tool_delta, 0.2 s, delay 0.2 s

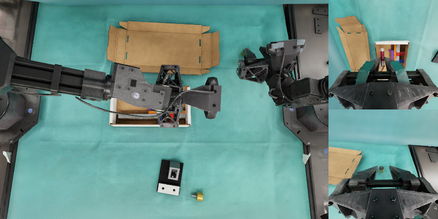R 292 631 313, -10 49 86, 99 -3 13, 41. L 39 605 162, 18 95 26, -2 27 -96, 13. Camera 684, 2 98 20, 100 -2 0

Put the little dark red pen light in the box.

R484493519500499500505 L496505532500499498487
